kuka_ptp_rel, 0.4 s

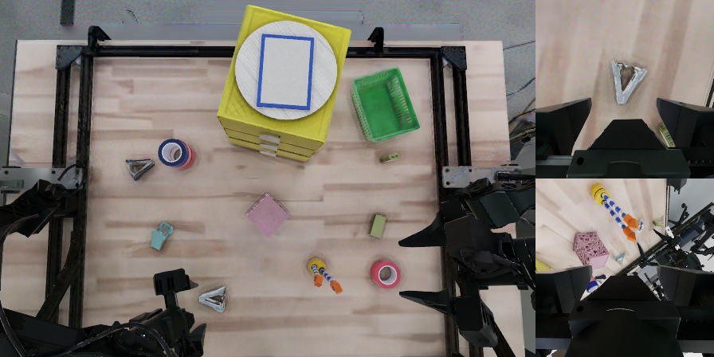R joints 30 49 53 -46 12 56, -100 -218 248, -19 74 -65, -80 27 54, 78. L joints -39 107 71 -41 -10 129, -218 140 63, 0 -30 -95, -97 -23 8, 78. Camera 1 3 699, 8 -2 -100, 0 -100 2

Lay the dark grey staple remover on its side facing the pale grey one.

R: GRIP(79.0)
L: PTP_REL {A1 0.03, A2 0.15, A3 0.36, A4 0.07, A5 0.07, A6 -40.55}
L: GRIP(78.9)
